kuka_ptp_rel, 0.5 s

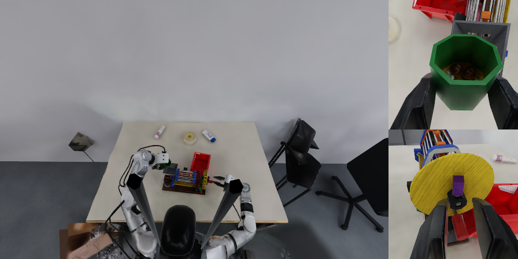R joints -52 -63 36 35 64 -13 75, 339 -151 171, 31 94 -16, 95 -30 9, 21. L joints -118 59 -70 40 -23 23 -89, 369 136 278, 28 -44 -86, -96 -9 -26, 46. Camera -49 -47 1061, 65 3 -76, 6 -100 1

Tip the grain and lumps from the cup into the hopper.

R: GRIP(20.5)
L: PTP_REL {A1 -9.79, A2 -2.68, A3 -16.24, A4 -9.37, A5 5.05, A6 4.42, A7 2.65}
L: GRIP(0.8)
